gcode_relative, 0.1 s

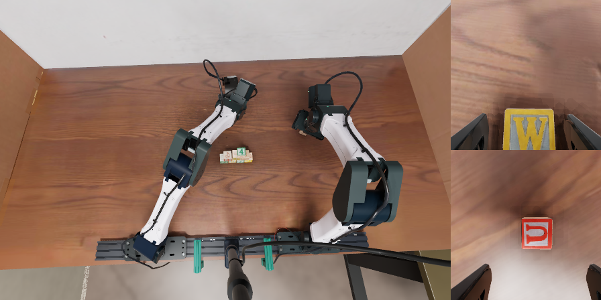R 394 -293 81, 30 -16 -94, -48 -88 0, 65. L 565 -17 23, 70 9 -71, 15 -99 1, 54. Camera 44 15 864, 33 -1 -94, -4 -100 -1

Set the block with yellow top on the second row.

T1 G91 G1 X0.0 Y0.0 Z0.0 A0.0 B0.0 C0.0 S65.6
T2 G91 G1 X0.4 Y0.7 Z-1.4 A0.1 B0.2 C0.0 S53.7
